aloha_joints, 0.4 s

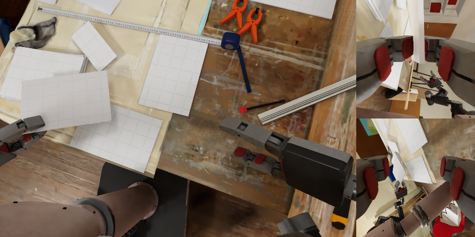R joints -94 56 -29 115 108 -124 -121, 277 -379 194, 34 76 -55, -52 -33 -79, 106. L joints -40 -82 71 -119 -112 62 14, 296 213 121, 64 -76 -12, 8 -9 99, 12. Camera 190 -303 823, 20 11 -97, 9 -99 -9
[-0.700, -1.433, 1.241, -2.082, -1.951, 1.089, 0.239, 0.12, -1.648, 0.969, -0.513, 2.002, 1.893, -2.162, -2.116, 1.00]

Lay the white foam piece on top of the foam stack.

[-0.675, -1.514, 1.044, -2.014, -2.063, 1.087, 0.275, 0.11, -1.648, 0.969, -0.513, 2.002, 1.893, -2.162, -2.116, 1.00]
